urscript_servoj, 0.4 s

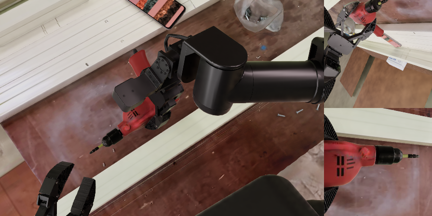R joints -26 -35 52 -117 21 55 69, 360 -52 92, 1 42 -91, 100 1 1, 64. L joints 38 27 15 -125 153 42 33, 298 126 260, 56 -80 -20, 51 14 85, 67. Camera 157 33 1114, 17 -12 -98, -58 -81 0
servoj([-0.4540, -0.6084, 0.9019, -2.0414, 0.3649, 0.9658, 1.2035]) # right
rq_move(99) # right
servoj([0.6658, 0.4737, 0.2620, -2.1774, 2.6751, 0.7245, 0.5687]) # left
rq_move(92) # left

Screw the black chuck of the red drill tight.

servoj([-0.3863, -0.8202, 0.6797, -2.2868, 0.2324, 0.7558, 1.2549]) # right
rq_move(197) # right
servoj([0.6789, 0.5444, 0.1181, -2.2621, 3.0221, 0.4564, 0.7752]) # left
rq_move(109) # left
